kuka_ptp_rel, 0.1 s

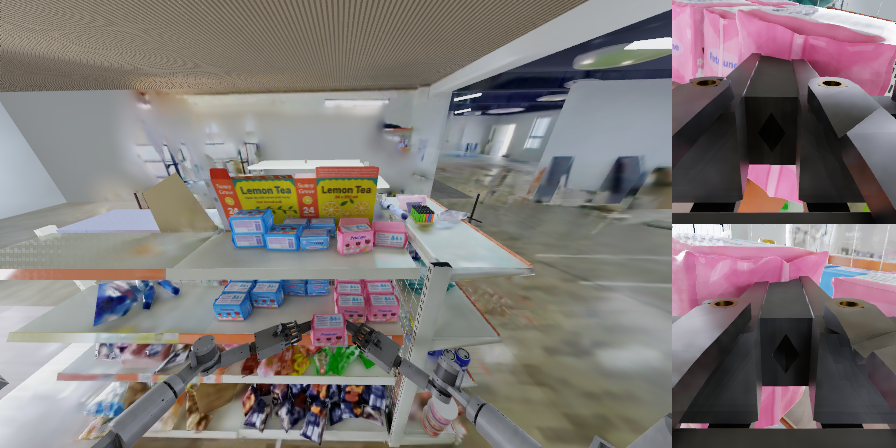R joints -91 87 79 -77 -45 -30 50, 605 -32 89, 63 78 1, 78 -63 3, 0. L joints 77 92 -88 -69 -99 41 90, 603 123 88, 48 -87 -10, -86 -49 15, 0. Torso joints 150. Base. Camera 96 -1 791, 90 2 -44, 1 -100 -1

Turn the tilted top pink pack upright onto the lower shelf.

R: PTP_REL {A1 0.24, A2 0.55, A3 0.72, A4 1.01, A5 0.11, A6 -0.79, A7 -0.55}
L: PTP_REL {A1 -0.68, A2 0.21, A3 -0.55, A4 1.13, A5 -0.28, A6 0.54, A7 0.90}
